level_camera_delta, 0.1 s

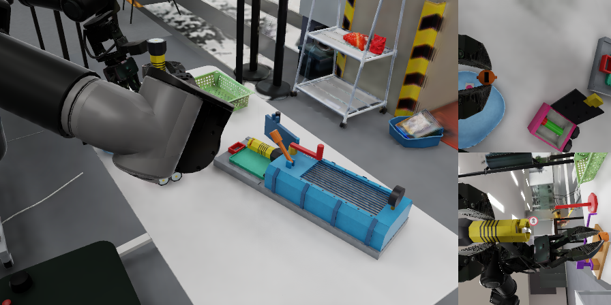R -173 434 962, -40 0 92, -92 -7 -40, 33. L -257 642 1072, 34 93 -17, -45 0 -89, 24. Camera 722, 0 59 81, 100 0 0

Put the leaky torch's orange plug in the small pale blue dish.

R532475480510496498467 L468506478500497501476
